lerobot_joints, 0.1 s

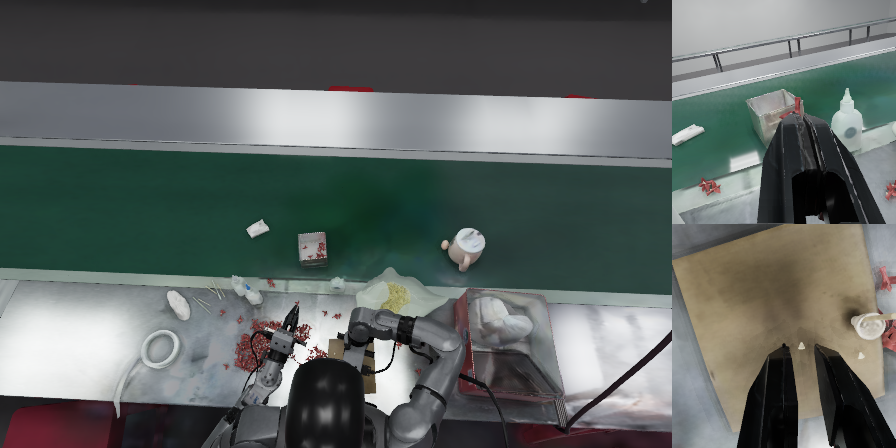R joints -79 -43 82 -11 3 -11 72, 167 -35 41, -33 11 -94, 19 98 5, 14. L joints 15 39 -19 -34 -13 -7 18, 266 114 130, 96 -27 9, -26 -96 -14, 2. Camera 17 -5 1030, 49 3 -87, 6 -100 0
{"right_j1.pos": -78.6, "right_j2.pos": -43.4, "right_j3.pos": 82.5, "right_j4.pos": -11.0, "right_j5.pos": 2.9, "right_j6.pos": -10.8, "right_j7.pos": 72.4, "right_grip.pos": 17, "left_j1.pos": 15.4, "left_j2.pos": 39.1, "left_j3.pos": -18.7, "left_j4.pos": -34.1, "left_j5.pos": -12.7, "left_j6.pos": -7.1, "left_j7.pos": 18.2, "left_grip.pos": 2}

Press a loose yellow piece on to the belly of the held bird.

{"right_j1.pos": -78.4, "right_j2.pos": -43.4, "right_j3.pos": 82.7, "right_j4.pos": -10.9, "right_j5.pos": 2.8, "right_j6.pos": -11.0, "right_j7.pos": 72.3, "right_grip.pos": 16, "left_j1.pos": 15.4, "left_j2.pos": 39.1, "left_j3.pos": -18.9, "left_j4.pos": -34.8, "left_j5.pos": -12.7, "left_j6.pos": -6.9, "left_j7.pos": 18.4, "left_grip.pos": 0}
